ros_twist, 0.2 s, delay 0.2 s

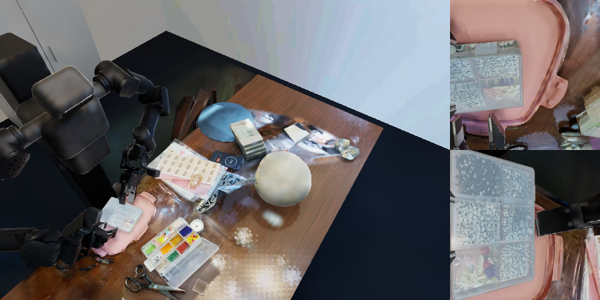R 221 -152 43, -21 66 -72, 97 23 -7, 45. L 190 -27 53, 29 -71 -64, 11 -64 76, 55. Camera 891 -300 1148, -36 53 -77, 82 57 1

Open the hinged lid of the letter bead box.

right_twist: {linear: {x: 0.000, y: -0.002, z: 0.000}, angular: {x: 0.00, y: 0.00, z: 0.00}}
right_gripper: {position: 0.044}
left_twist: {linear: {x: 0.001, y: 0.002, z: -0.002}, angular: {x: 0.00, y: 0.00, z: 0.00}}
left_gripper: {position: 0.055}
